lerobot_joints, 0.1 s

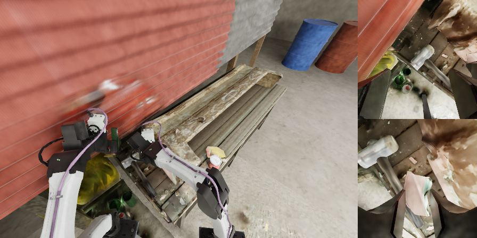R joints 58 112 102 -44 25 34, 303 133 186, 64 24 -73, 30 -95 -5, 36. L joints 16 58 75 -50 14 9, 278 291 323, 85 -1 -53, -2 -100 0, 87. Camera -86 -47 869, 70 5 -71, 8 -100 1
{"right_j1.pos": 58.2, "right_j2.pos": 111.7, "right_j3.pos": 102.1, "right_j4.pos": -44.0, "right_j5.pos": 24.7, "right_j6.pos": 33.5, "right_grip.pos": 41, "left_j1.pos": 15.8, "left_j2.pos": 58.2, "left_j3.pos": 75.2, "left_j4.pos": -50.4, "left_j5.pos": 14.0, "left_j6.pos": 8.9, "left_grip.pos": 100}

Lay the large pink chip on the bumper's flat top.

{"right_j1.pos": 53.4, "right_j2.pos": 111.0, "right_j3.pos": 114.2, "right_j4.pos": -58.8, "right_j5.pos": 24.4, "right_j6.pos": 30.8, "right_grip.pos": 20, "left_j1.pos": 15.8, "left_j2.pos": 58.2, "left_j3.pos": 75.2, "left_j4.pos": -50.4, "left_j5.pos": 14.0, "left_j6.pos": 8.9, "left_grip.pos": 100}
